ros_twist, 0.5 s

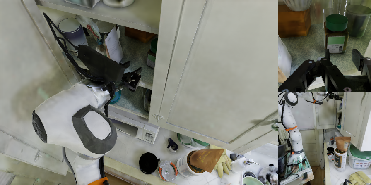R 629 -17 779, 70 -62 -36, -66 -75 1, 40. Camera 245 9 1252, 51 -6 -85, -11 -99 1

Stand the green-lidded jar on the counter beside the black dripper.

twist: {linear: {x: 0.011, y: -0.026, z: -0.002}, angular: {x: -0.12, y: -0.12, z: -0.47}}
gripper: {position: 0.046}
